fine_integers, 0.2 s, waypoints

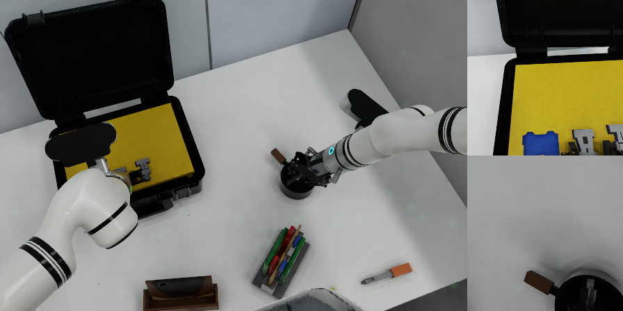R 410 -252 42, 32 26 -91, -71 -57 -41, 19. L 491 91 117, 55 -1 -84, -2 -100 0, 37. Camera 90 12 841, 45 -17 -88, -35 -94 0
41015,-25213,4165,-24842,11861,-2533,1892,49096,9105,11740,30035,-271,8998,3656

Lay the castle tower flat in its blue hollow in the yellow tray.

40467,-25581,7231,-24894,11811,-2558,1958,46745,9082,14663,30058,-199,8924,3669
